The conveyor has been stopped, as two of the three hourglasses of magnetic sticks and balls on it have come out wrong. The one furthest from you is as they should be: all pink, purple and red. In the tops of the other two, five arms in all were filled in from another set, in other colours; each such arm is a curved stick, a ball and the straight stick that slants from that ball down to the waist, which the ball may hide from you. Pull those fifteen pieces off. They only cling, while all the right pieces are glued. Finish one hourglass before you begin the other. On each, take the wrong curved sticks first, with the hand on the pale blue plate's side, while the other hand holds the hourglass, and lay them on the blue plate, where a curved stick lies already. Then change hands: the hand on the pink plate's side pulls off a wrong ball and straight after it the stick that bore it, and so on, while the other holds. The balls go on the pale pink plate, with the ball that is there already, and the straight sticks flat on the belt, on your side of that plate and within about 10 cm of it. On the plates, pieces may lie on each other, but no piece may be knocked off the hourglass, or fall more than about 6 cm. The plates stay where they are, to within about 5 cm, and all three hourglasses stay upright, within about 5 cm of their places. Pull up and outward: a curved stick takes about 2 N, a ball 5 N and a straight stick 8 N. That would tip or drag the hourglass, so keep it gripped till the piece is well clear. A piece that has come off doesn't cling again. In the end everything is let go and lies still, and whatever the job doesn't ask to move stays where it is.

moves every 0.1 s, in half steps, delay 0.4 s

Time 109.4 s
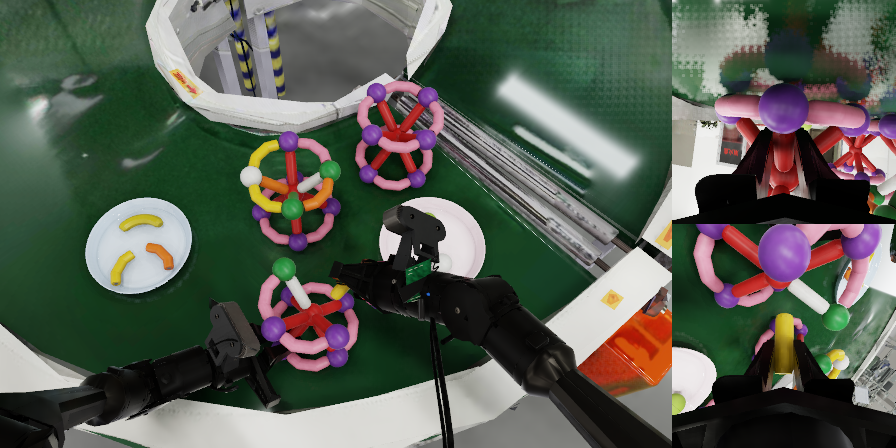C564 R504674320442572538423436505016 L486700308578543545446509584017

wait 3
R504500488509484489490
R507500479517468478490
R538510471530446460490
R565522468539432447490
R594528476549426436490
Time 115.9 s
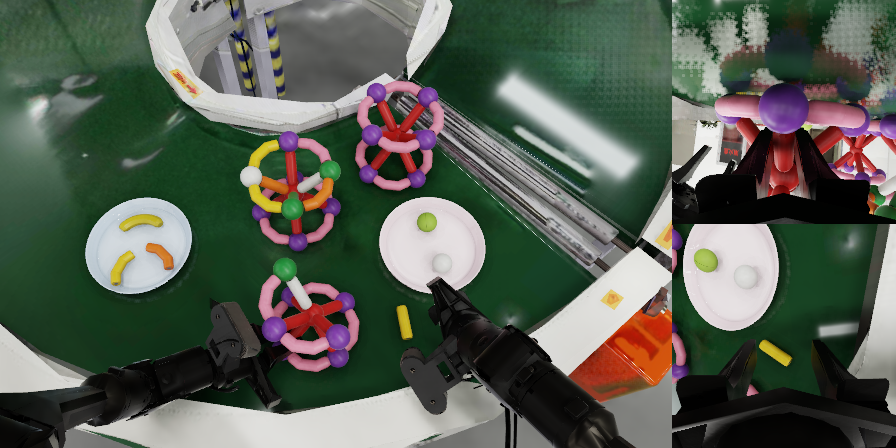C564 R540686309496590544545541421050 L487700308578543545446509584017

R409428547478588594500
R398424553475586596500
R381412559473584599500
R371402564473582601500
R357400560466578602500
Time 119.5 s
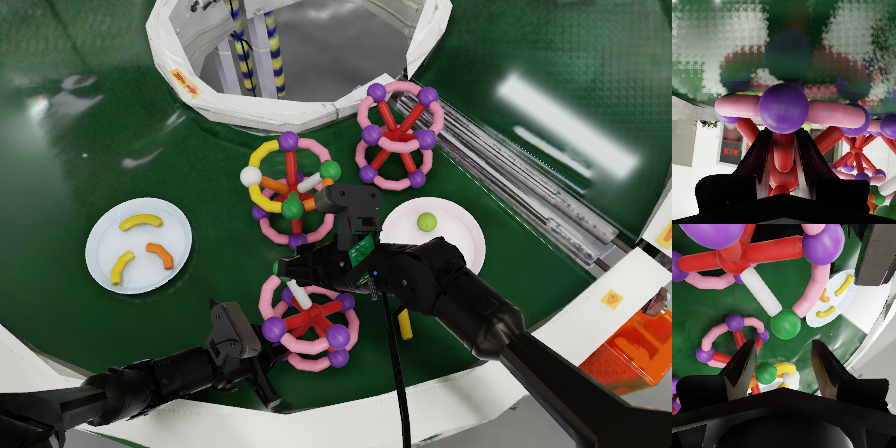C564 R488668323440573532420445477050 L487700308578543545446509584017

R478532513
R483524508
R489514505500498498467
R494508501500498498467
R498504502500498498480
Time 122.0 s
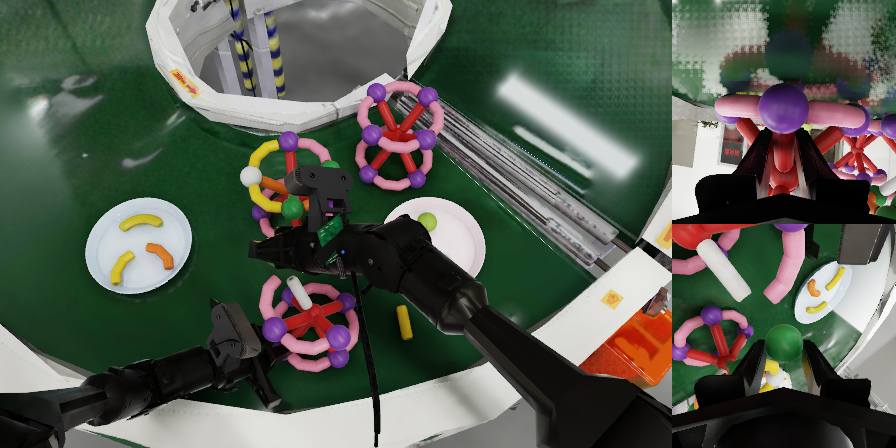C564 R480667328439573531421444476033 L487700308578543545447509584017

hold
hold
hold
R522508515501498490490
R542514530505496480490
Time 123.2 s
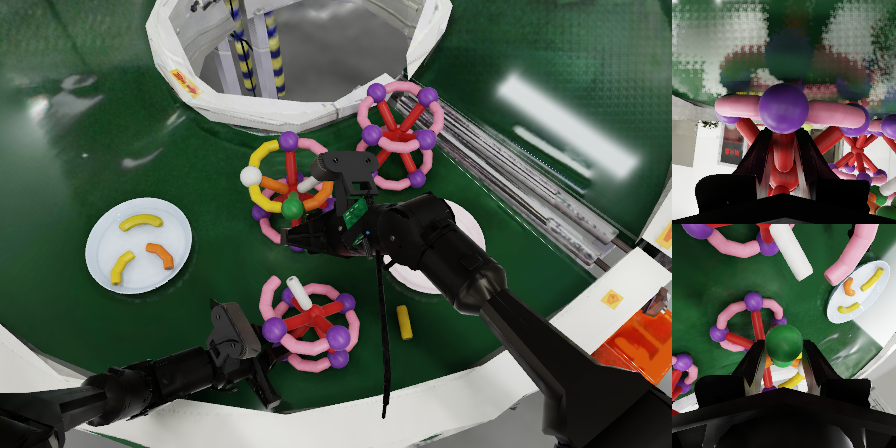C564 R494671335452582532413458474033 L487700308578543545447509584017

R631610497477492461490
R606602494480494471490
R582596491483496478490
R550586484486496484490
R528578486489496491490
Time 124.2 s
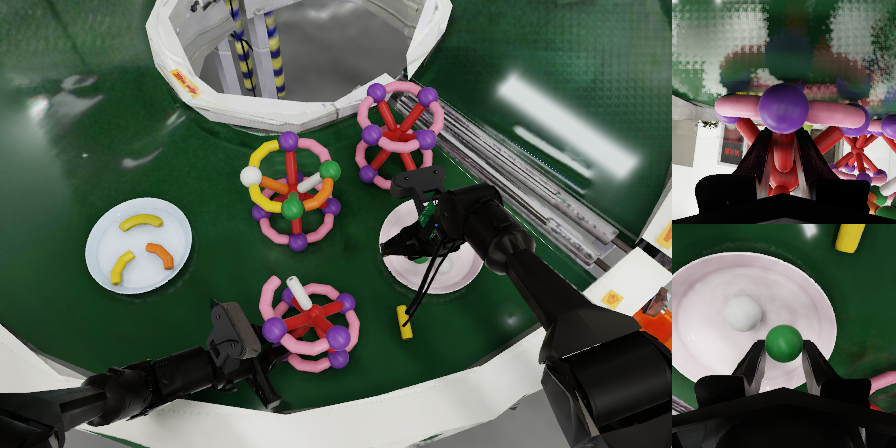C564 R535702342486597518404492473033 L487700308578543545447509584017

R492454501505500505500
R492460501503502504500
R495476495
R500498488
R502506486492498499500
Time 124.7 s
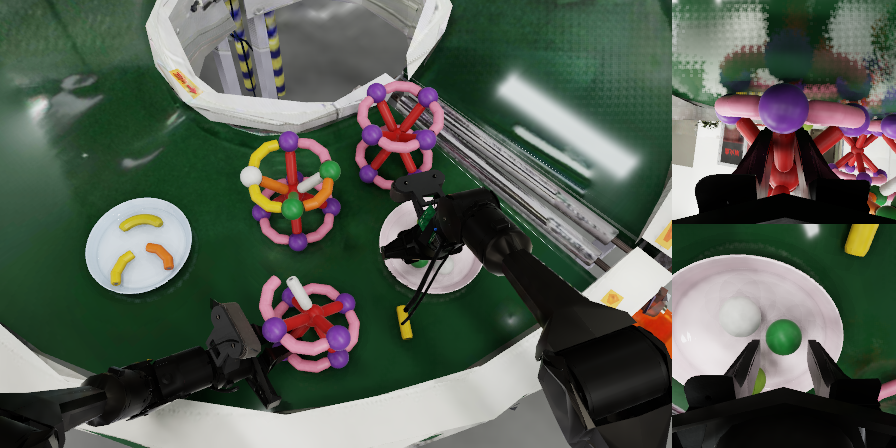C564 R535703343486597519404492472042 L487700308578543545447509584017

R500508486492498499500
R502508486492498499500
R501506490
R501504494
R500504498
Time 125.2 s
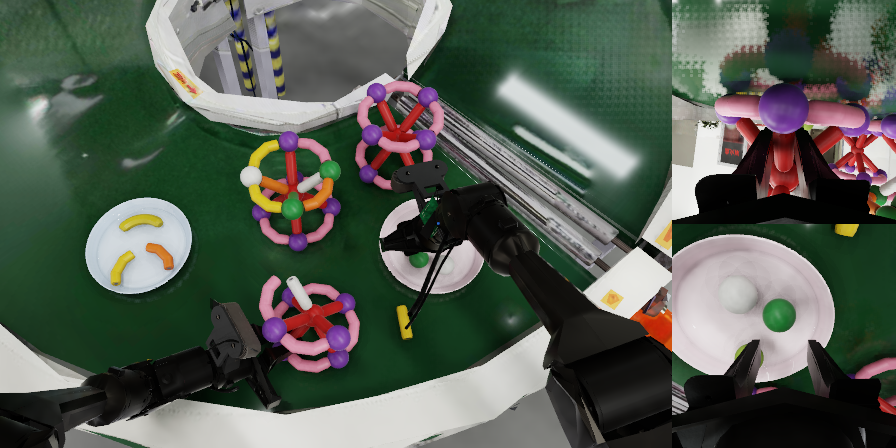C564 R534699344484596523404491472042 L487700308578543545447509584017

R500504498
R500504498
R500504500
R500504500
hold
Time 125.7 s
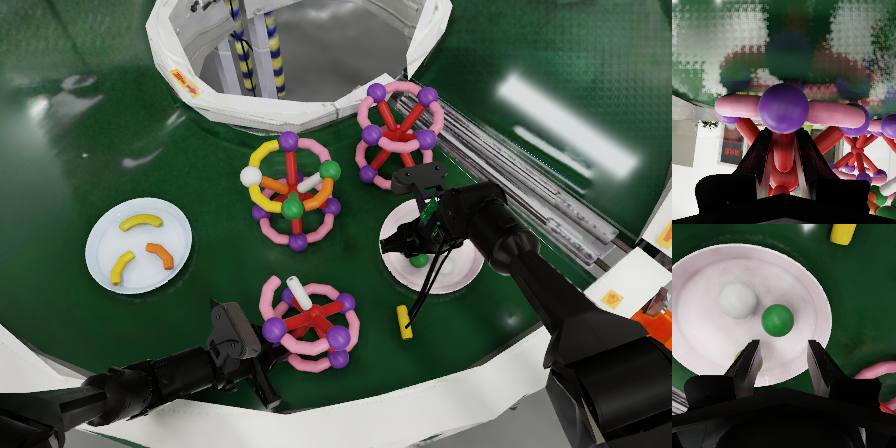C564 R534699343484597520404490472042 L487700308578543545447509584017

hold
hold
hold
R493480491502496502500
R486458484501492504500
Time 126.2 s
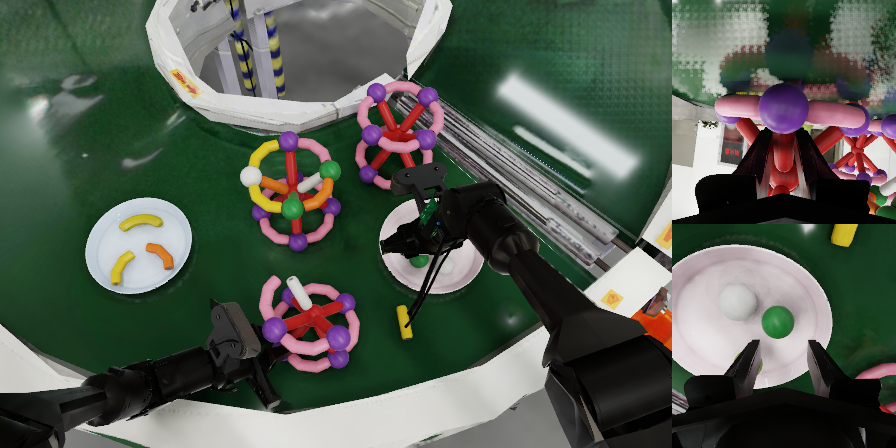C564 R534699343484597520404490472042 L487700308578543545447509584017

R460430465503480510500
R436408451504470517500
R407406437507458525492
R386414429508450529492
R375424421512446532495
R370432418514446534500
R377448419512450532500
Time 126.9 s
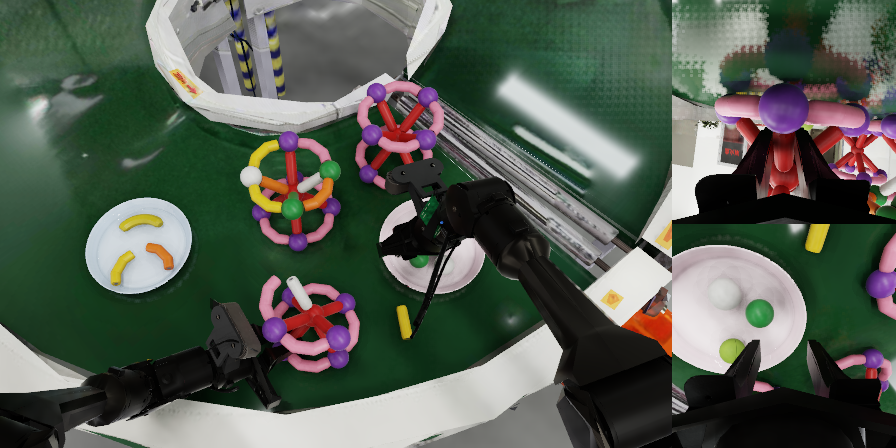C564 R528689338477596518409485462041 L487700308578543545447509584017

R385466420510456530500
R412488436505470521500
R434500451504480515500
R459502472501492510500
R478500487499498508500
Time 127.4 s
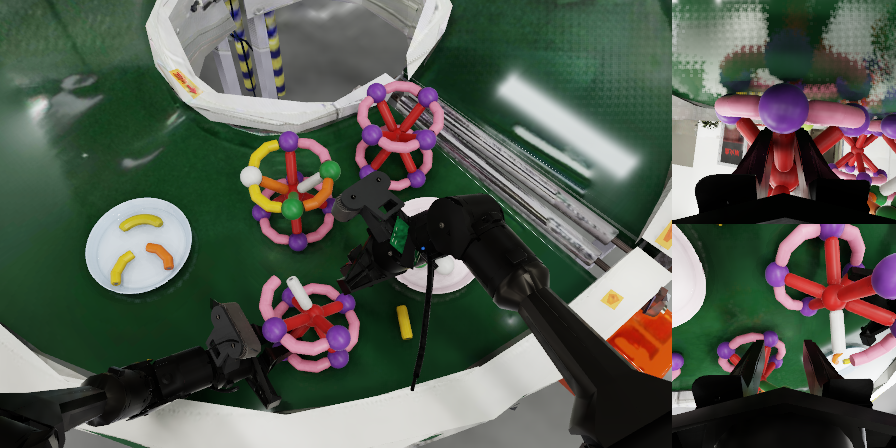C564 R505675324452587512433473431035 L487700308578543545447509584017

R487496494499502508500
R489496494499502506500
R489496494499502506500
R489496494499502506500
R490498497
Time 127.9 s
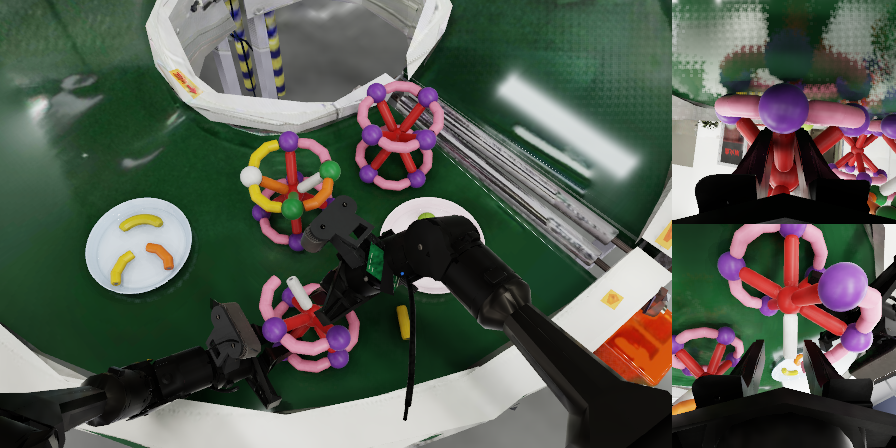C564 R495675317446584508444471422035 L487700308578543545447509584017

R494498497
R496498497
hold
hold
hold
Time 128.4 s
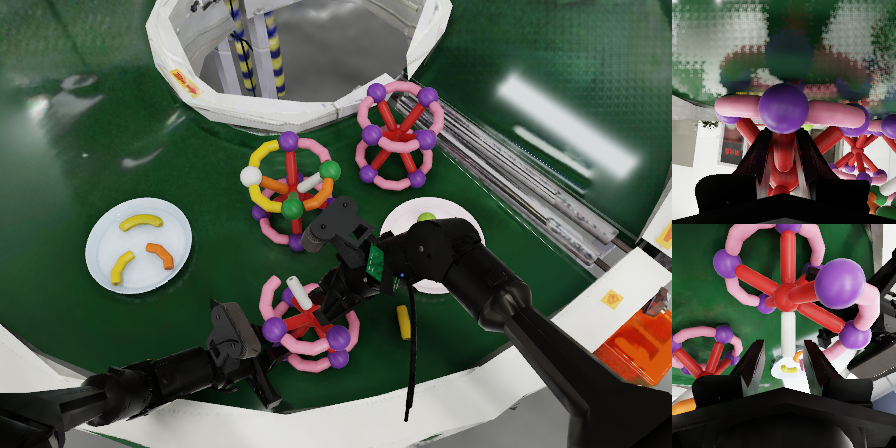C564 R495675317444583508444470423035 L487700308578543545447509584017

hold
R492510501
R486520502
R475534505
R469548508
R469554508
R471552508
R479540505
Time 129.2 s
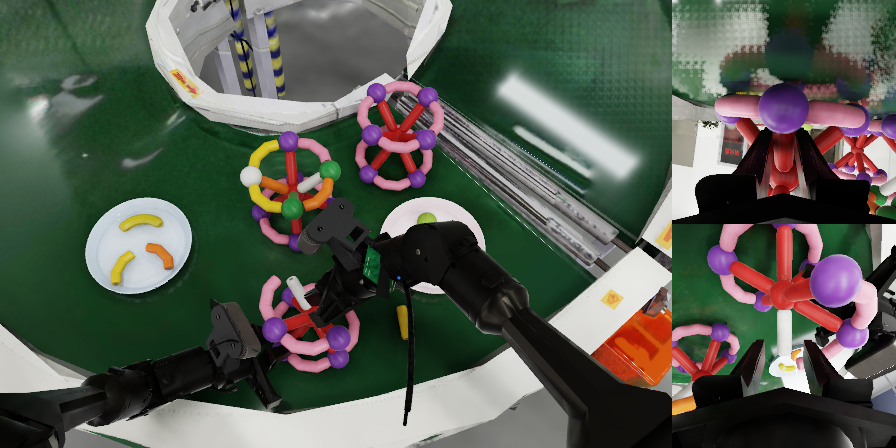C564 R493676317443582509444470423035 L487700308578543545447509584017

R486530502
R494518501498500498465
R498512502498500498465
R500508502498500498480
R500506500498500498484
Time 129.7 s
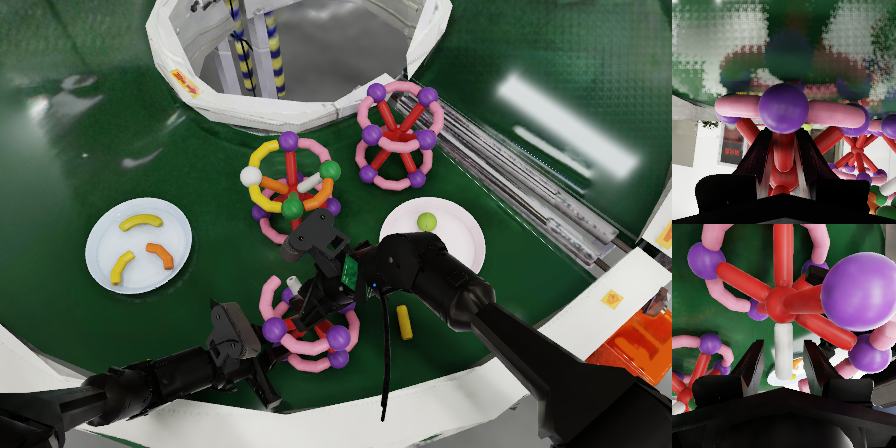C564 R487684318443582509444469423035 L487700308578543545447509584017

R500506500498500498484
R500506500498500498484
R499500504
R497494506
R495482509
R494470511500500500490
R498452512
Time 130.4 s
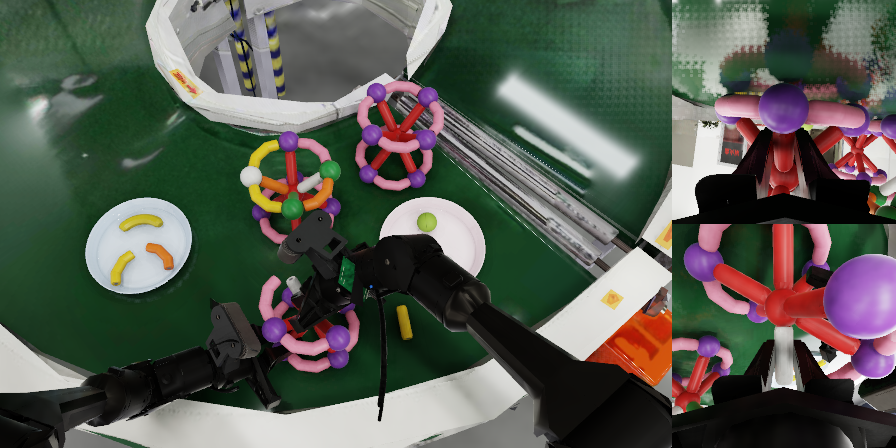C564 R486685318443582509444469423016 L487700308578543545446509584017

R500436512
R503428510503500506490 L501504496
R505422511505502509490 L499510496
R503432508505504509490 L495518495495500507490
R499442508507504509490 L493524495495500507490
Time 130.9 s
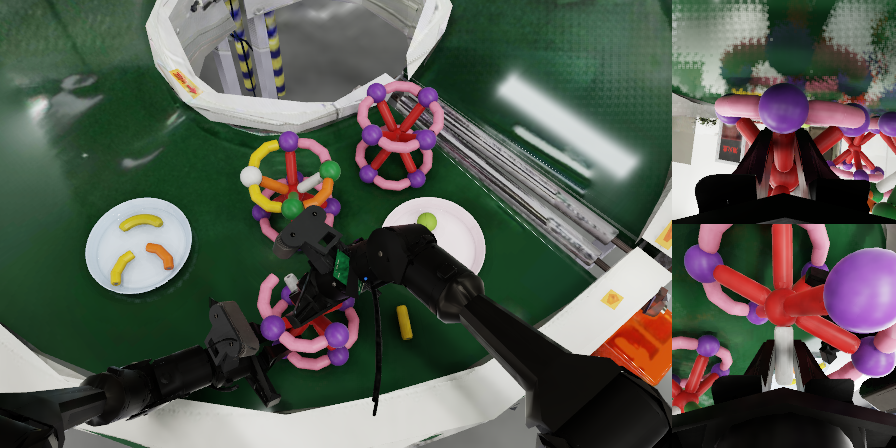C564 R486684318446584506444469423016 L487699308579541546446510584017

R497444510507504509490 L491526495493500507490
R497444510509504511490 L491524495493500507490
R497444510509504511490 L490524497493498507490
R496444512509504511490 L492522497493498507490
R494446511509504511490 L492520497493498505490
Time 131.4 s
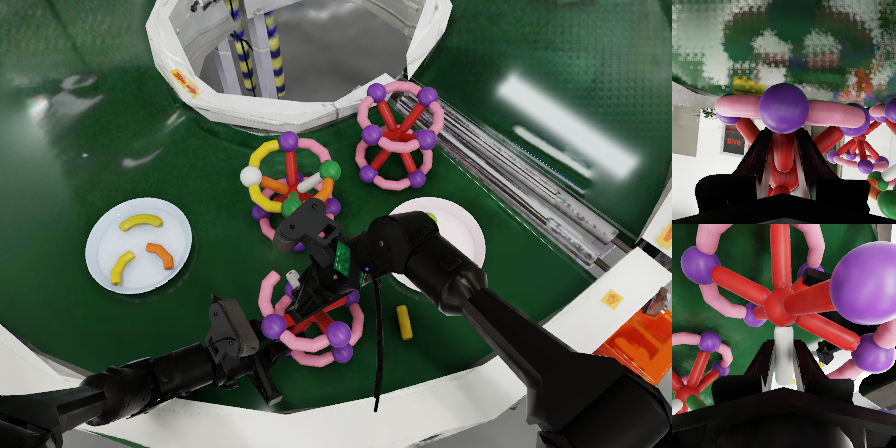C564 R487681318447585504444469423016 L488696309580538546447509585017

R494452511509504509490 L490522497493498505490
R497464508507502507490 L491522495493498505490
R504520497 L502488502
R507554495489498491490 L502490502
R507552495489498491490 L502490502
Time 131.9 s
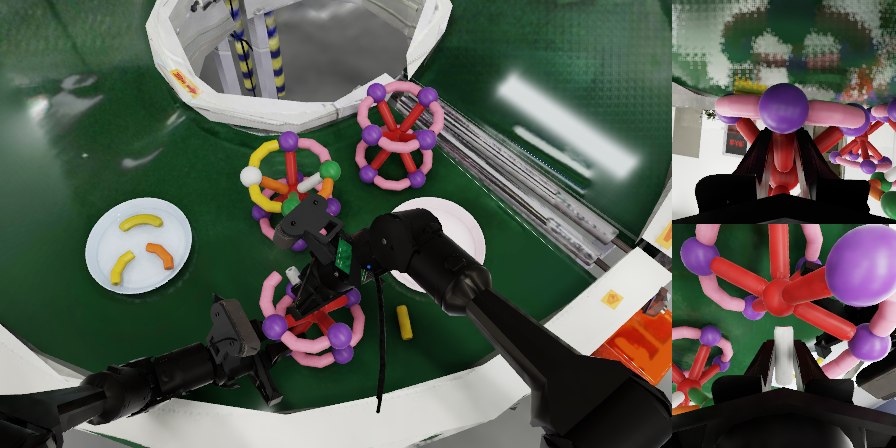C564 R486675320444583507445469423016 L488698308580541545448509585017

R505540495493498491490 L502490502
R503522494497500496490 L502492502
R503508496 L502492502
L504492503
L504492503
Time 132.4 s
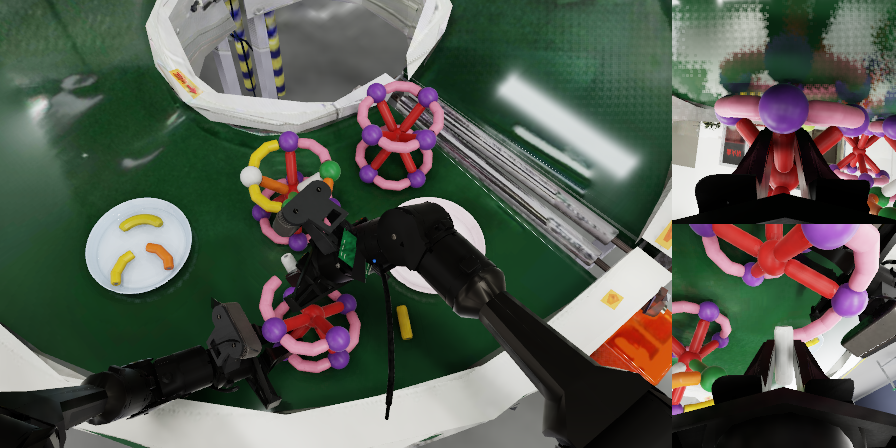C564 R486671320442581509444469423016 L487700308579543544447509585017

L504492503
L504494501
L504494501
L504494503
L502494500
L502494502
L502494500
L502494500
L502496500
L502496502
L502496502
L502496502
L502496500
L502496500
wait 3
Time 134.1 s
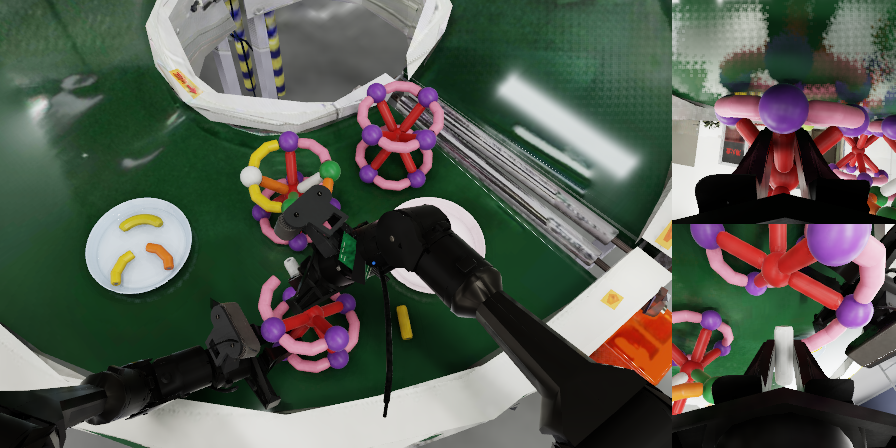C564 R487673320443582508444469423016 L487700308579543544447509584017

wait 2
R528506506493508491490
R553512509486516482490
R600540505476530469490
R637560504467540457490
R660574497464548451490
R671584488462550449490
R675582477463550447490 L500498502500500500526
R676580469463550445490 L500498502500500500526
R668576464467548447490 L500500500500500500521
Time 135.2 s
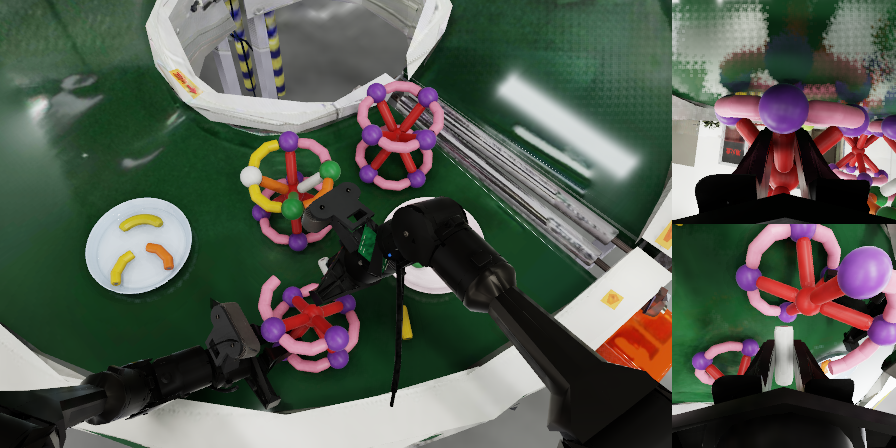C564 R502679321459591507427472437016 L487700308579543544447509584017

R663576459468546449490 L498508502
R640578448468536455490 L488506496
R619578437465526461490 L481504493
R584576442468514470490 L470498484
R559574453473506478490 L461496475497500506500
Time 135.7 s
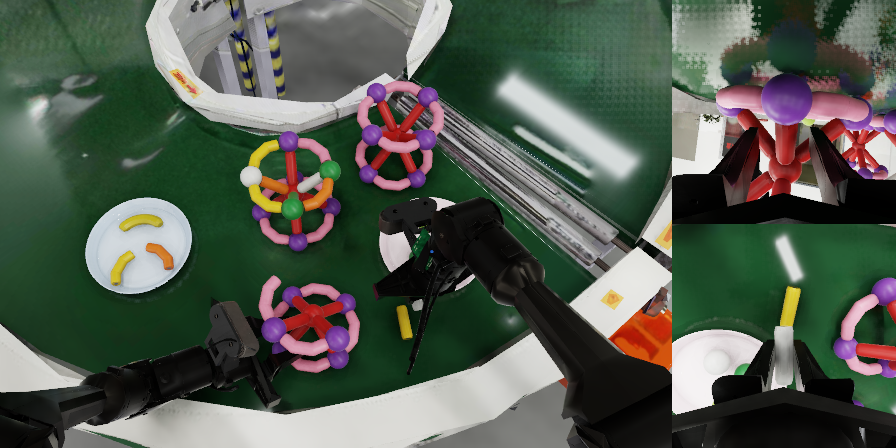C564 R533693318490599497405489472016 L487699308580541545447511584042

R539560467480500483490 L458496466495502505500
R532548474485498488490 L458496464495502505500
R529526478485498488514 L464502469495502505500
R529512480487498488510 L471506472495502505500
R506478499496500497508 L483510480493502505500
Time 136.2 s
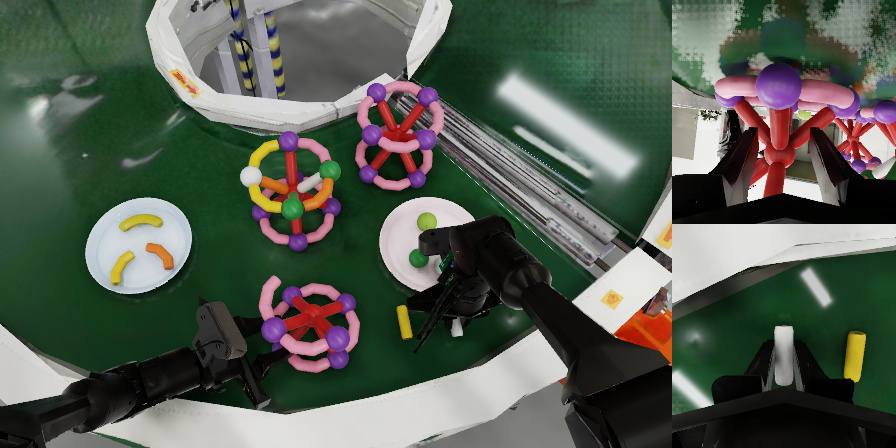C564 R548705311503599485401501488016 L483695307579540546446509584042

R485448520505502507500 L490512487494500503500
R488454515 L495516489494500503500
R502474498 L495518491494500503500
R516498482489498492500 L495516493494500503500
R521506479487498490500 L495516493494500503500
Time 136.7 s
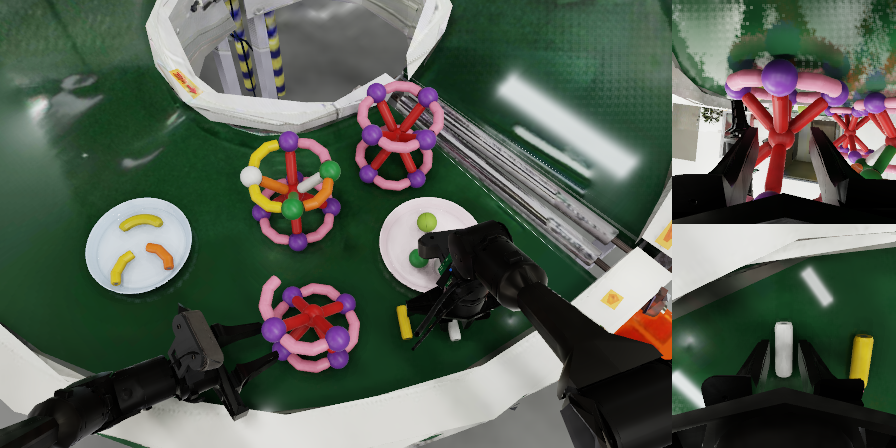C564 R547706313502599487401500488026 L477692303579540546447508584042

R521506481487498490500 L497516494
R521506481487498490500 L497514496
R516504484489498492500 L498510498
R513506492493498493500 L498508500
R511506495 L498506502
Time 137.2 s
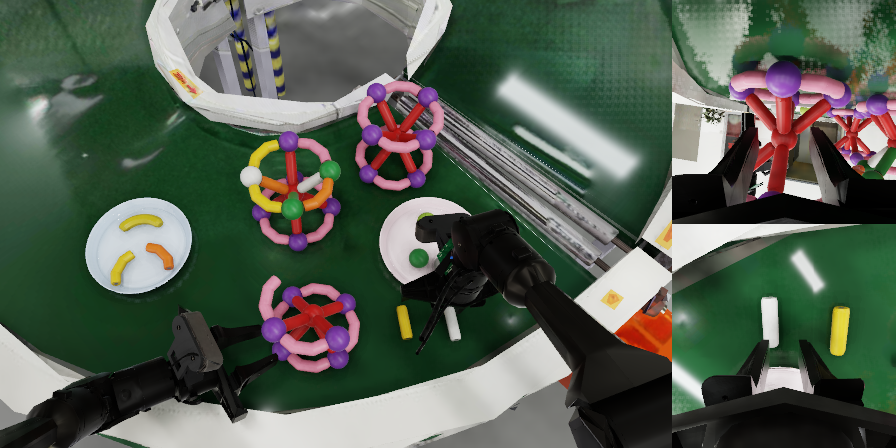C564 R544701316497600492401496490026 L477693302579541545448509585042

R506504499 L498504502
hold
hold
hold
hold
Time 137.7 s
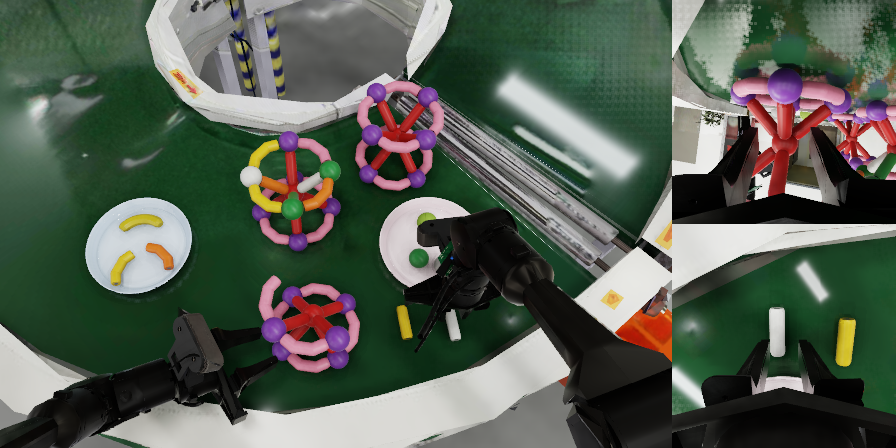C564 R546701314501599488401499489026 L477694302579542544447510584042

R504482535520494501500 L479486523504492503500
R507464571540490501500 L455474549507482505500
R517440619571478499500 L426462587509468511500
R524424652593468496500 L406454615510456513500
R521400664610456490500 L393444635510444513500
R513384661617450487500 L390436643509438509500
R484368635617438487513 L390424643507434505495
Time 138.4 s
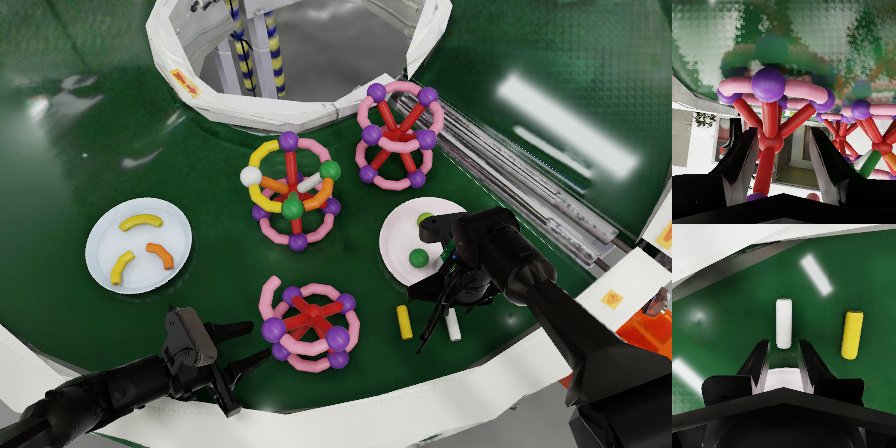C564 R548699318502600496401502486026 L472693306575544549442508581042

R459354616616430489513 L391414639508432501495
R418360570608420494507 L394402629507430495500
R387368534599412501500 L399396622505430491500
R355394483583404513500 L405388613503424480500
R336416444568398523500 L406386605498418471500
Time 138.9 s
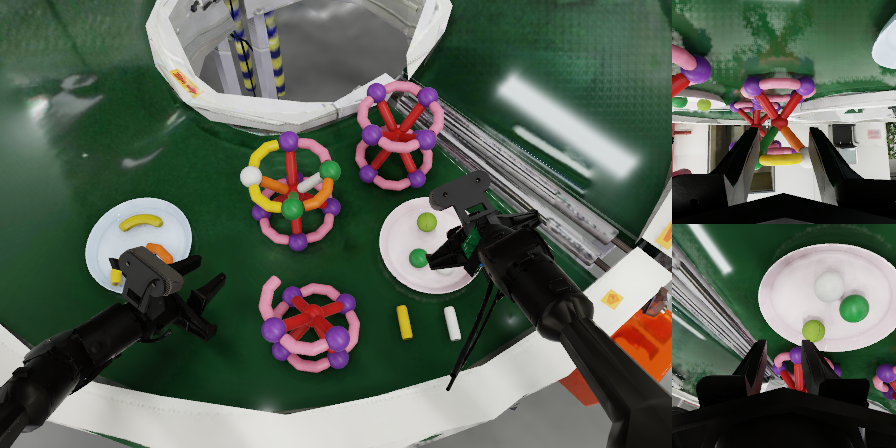C564 R552683346500581559410525465034 L451684333548546574417497555040

R328456411540396535500 L423380583492416455500
R333484391519398543500 L439374563487414442500
R350496414501408551500 L490388529477424428500
R367496438491416553500 L534402504468434419500
R397496501488440549500 L591432470458454418500
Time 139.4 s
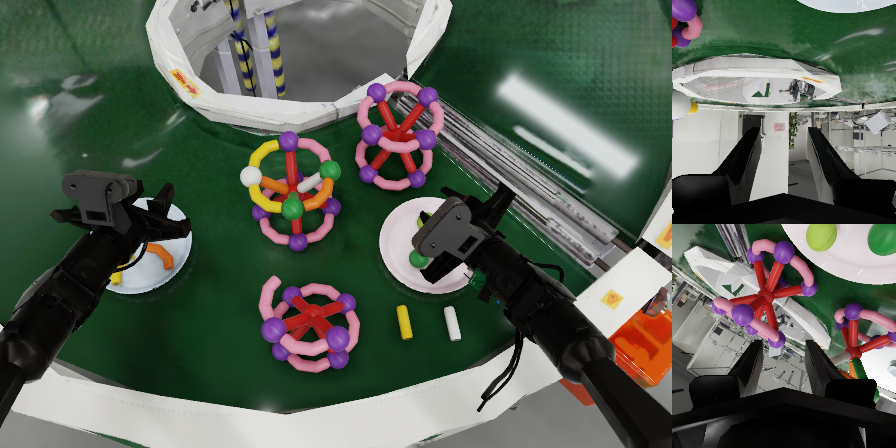C564 R533670349458545579439551439038 L431666358508544589400505507038

R419496552490460545500 L628454446452470419500
R432488588499480538500 L649478425446488432500
R436474603509490536500 L654494415445500444500
R445470583512494528500 L634518415448508463500
R451468562513496522500 L613536420451512475500
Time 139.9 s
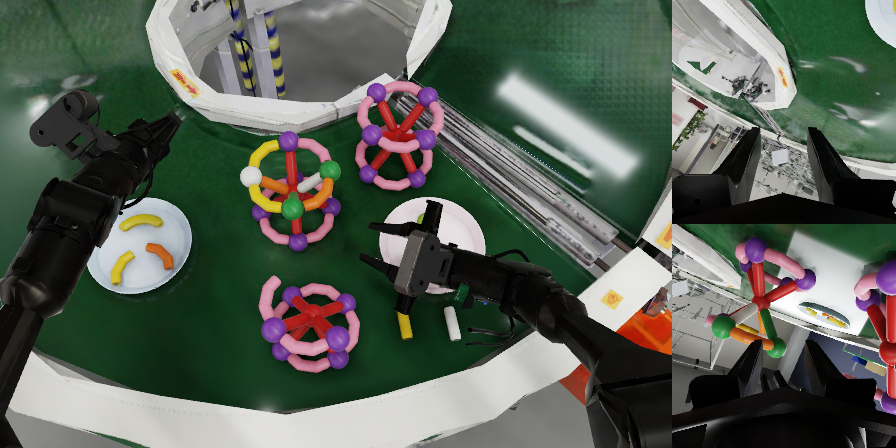C564 R509680340417536543470537412038 L435652363493565576425547454038

R466454530511496522500 L570550443463510489500
R474442511511496522500 L537554463474508499500
R478430499511496524500 L513526478490504503500
R478424497511496524500 L501500480
R480424497509498523500 L496480483
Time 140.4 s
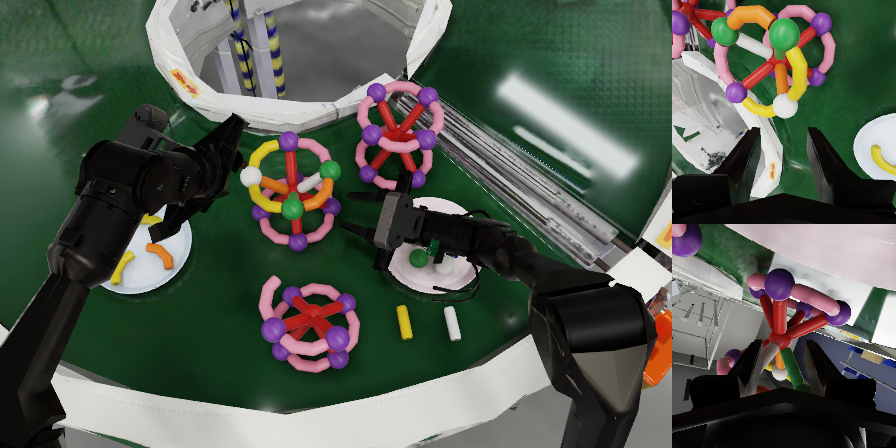C564 R502691358414533539472535410038 L465659350518587546442547433038

R480424497509496523500 L496472485
R490468501505500509500 L503490494502502500500
R501520504497502492500 L510508503500502498500
R504530501495502489500 L510506503
R502522500497500494500 L506500499
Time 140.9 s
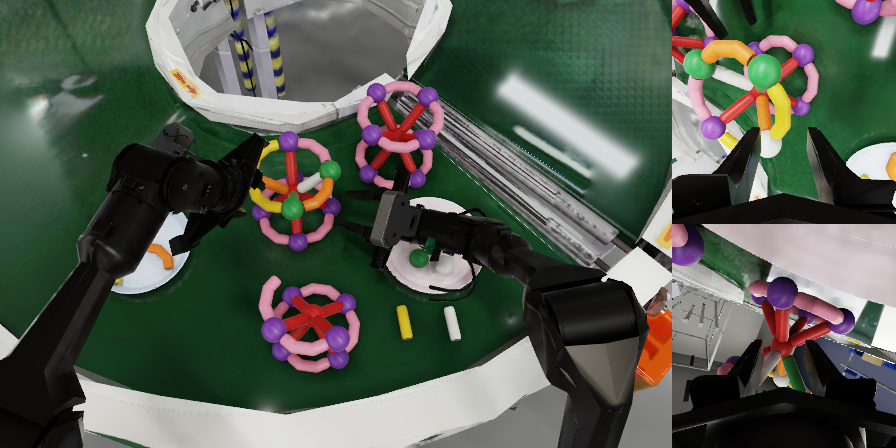C564 R501691359414532540472535411038 L469668347519591537441541430038

R497508494 L501490494
R495500491 L499484492
R495496493 L499482492
R493496493 L499484492
R493496493 L499486494
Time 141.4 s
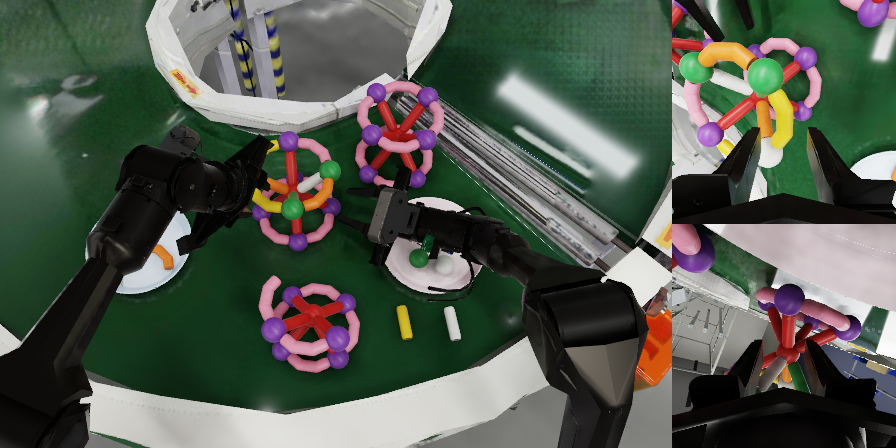C564 R502693361417536542470536412038 L470671349520591536442541430038

R495496493 L499490494
R497496496 L497496496
R497496496 L498500498
hold
hold
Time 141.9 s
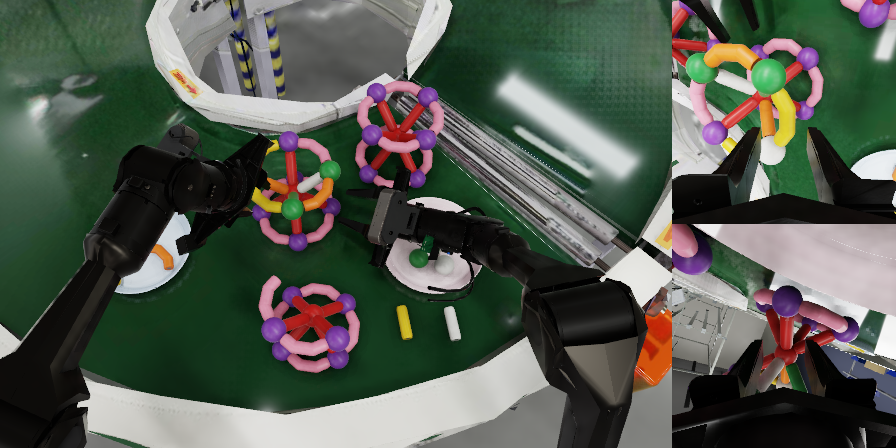C564 R502693360416536542471536411038 L470669348521591537442542430038

hold
hold
R489504505
R478508511
R459514521
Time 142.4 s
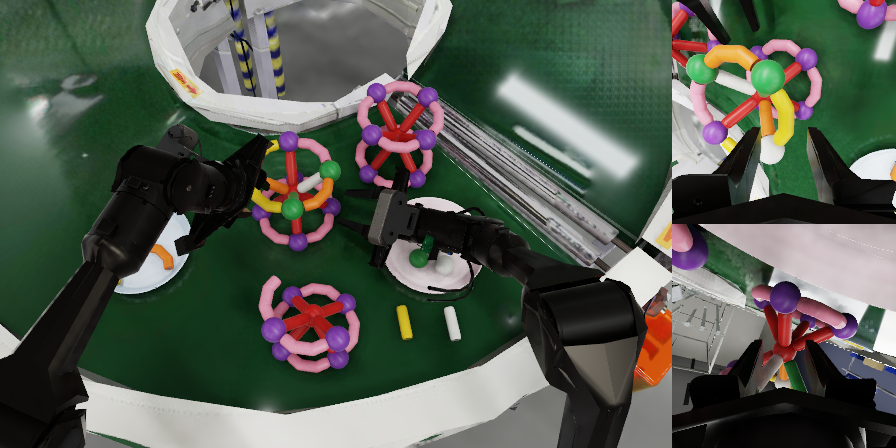C564 R501693360416535541472536411038 L470669348521591537442542430038

R450518530
R451520532500504500500
R458520531
R471516524
R481510520498504500500
R494504517500504500462
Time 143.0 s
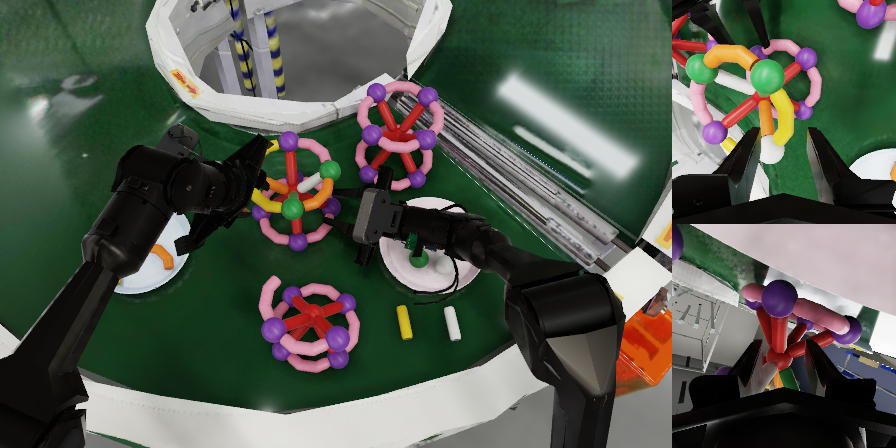C564 R494695362414534539474536410038 L470669348521591537441541430038

R502498514500504498462
R503500508500504498476
R503504506501502496484
R505504507501502496484
R505504507501504496484
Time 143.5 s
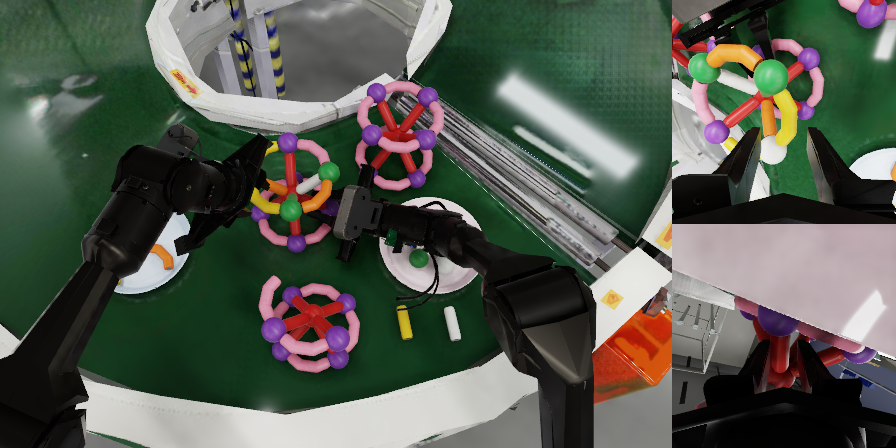C564 R488698364414533539473535410020 L470669348521591537441542430038

R505500505
R507496505
R507498507
R507498507
R505498505
R505498505
R505498505
R505498505
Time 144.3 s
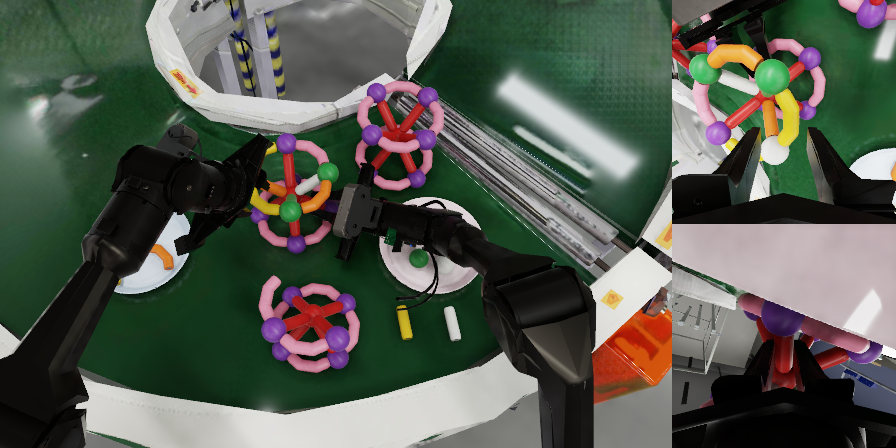C564 R488697365414533539473534410017 L470669348521591537441542430038

R505498505
R505498505
R505500505
R506500503
R506500503
R504500503
R504500503
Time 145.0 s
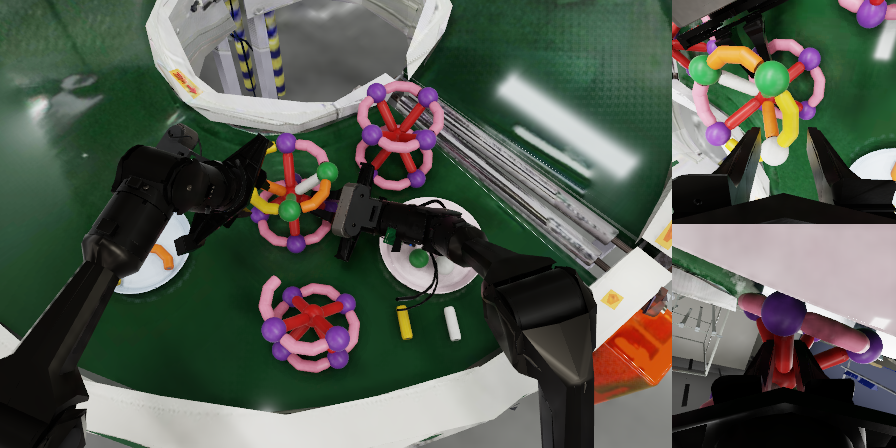C564 R488697365415534539472534410017 L470669348521591537441542430038

R504498503
R504498503
hold
hold
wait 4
L501510504
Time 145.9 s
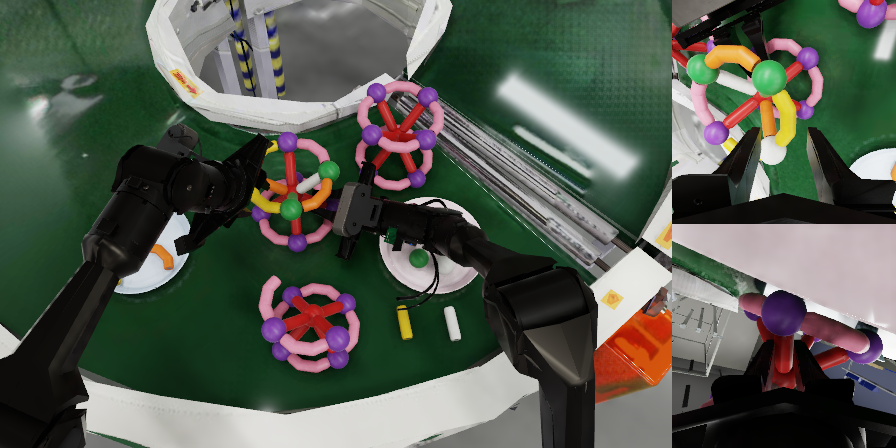C564 R488697365415535540472534410017 L470669348521591537441542430038

R498498498 L501518506
R496500497 L504532513
R496498497 L508542519
R496498497 L509546521
R496498497 L508542519500500498500
R496500497 L506532513
R496500497 L507522509500500498500
R496498497 L503510504500498498463
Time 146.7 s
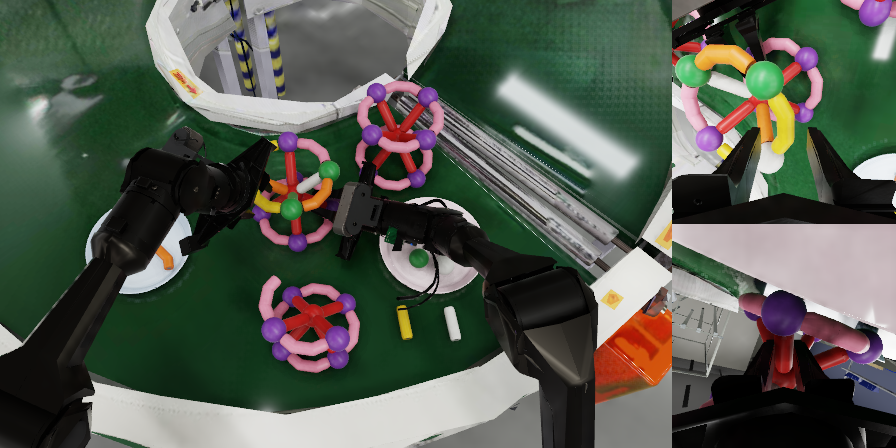C564 R488697365415535540472534410017 L471674349520591536441541430038

R496500497 L504504503500498498463
L504500503500498498477
L504500503501498496484
L504500501501498496484
L504500501500498498484
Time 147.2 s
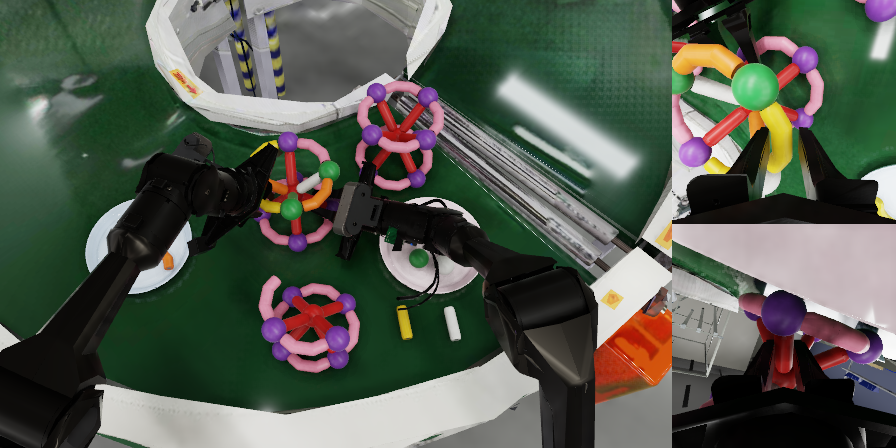C564 R488697365415535540472534410017 L471680351520592535440539430021

L502494500
L500490500
L498478498
L499466496502500498490
L497452494
L495440493
L495436493
L493442491
L493462491
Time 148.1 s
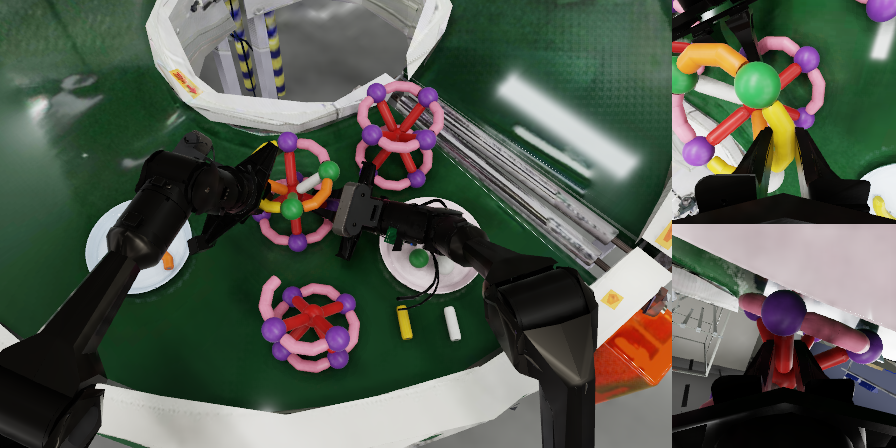C564 R488697365415535540472535411017 L471678351520592535440539430018

L495478493
L495486495
L495488495
L495488495
L495488495
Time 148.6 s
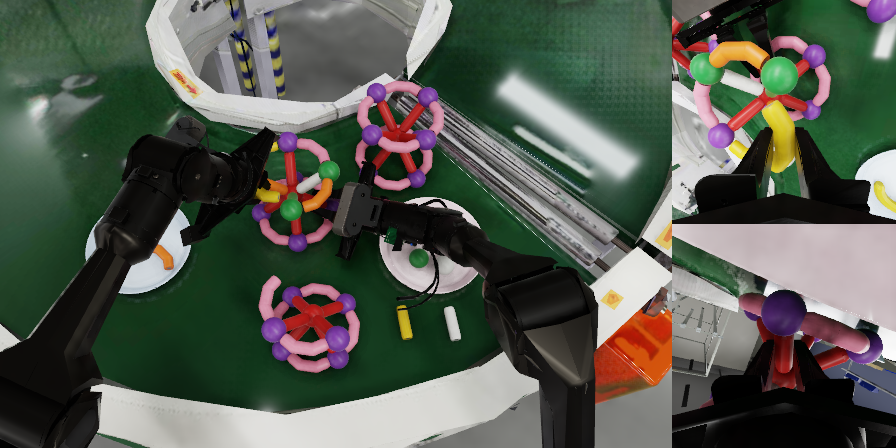C564 R488697365415535540472535411017 L472670351520591536440541431018

L496488497
L496492499
L496496499
hold
hold
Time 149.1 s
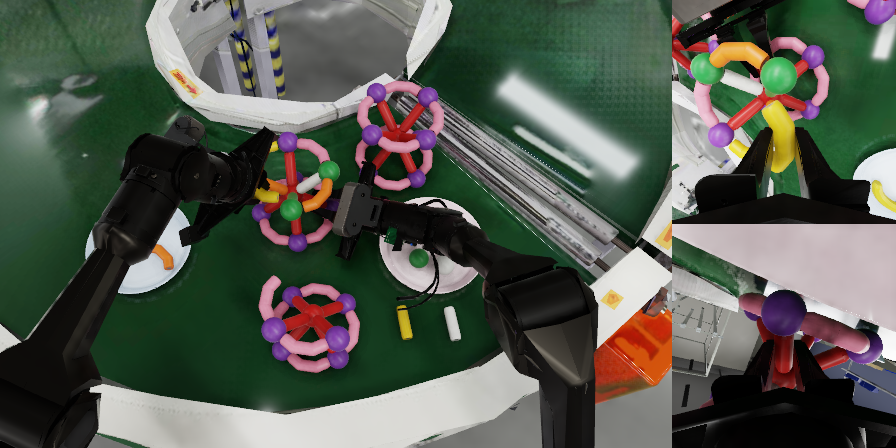C564 R488697365415535540472535411017 L471669351520591536440540431018

hold
hold
L482472516510494497490
L464440532521490493490
L423426548533482494490
